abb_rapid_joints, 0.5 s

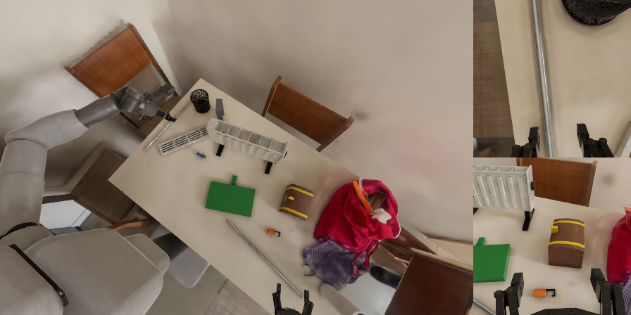R joints -49 18 71 -121 37 22 69, 256 -432 266, 88 38 -29, 41 -91 3, 72. L joints -58 58 67 -80 -109 59 35, 515 364 55, 33 -2 -94, -5 -100 1, 42. Camera 353 -161 871, 22 16 -96, 58 -81 0
T_ROB_R: MoveAbsJ [-49.2,18.1,71.0,-120.9,36.5,21.9,68.5], vmax, fine, tool0;
T_ROB_R: g_MoveTo 72.4;
T_ROB_L: MoveAbsJ [-58.5,58.1,66.6,-80.4,-108.9,58.8,35.1], vmax, fine, tool0;
T_ROB_L: g_MoveTo 41.5;

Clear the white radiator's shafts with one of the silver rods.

T_ROB_L: MoveAbsJ [-61.4,57.3,69.1,-77.8,-112.7,59.6,38.3], vmax, fine, tool0;
T_ROB_L: g_MoveTo 40.6;
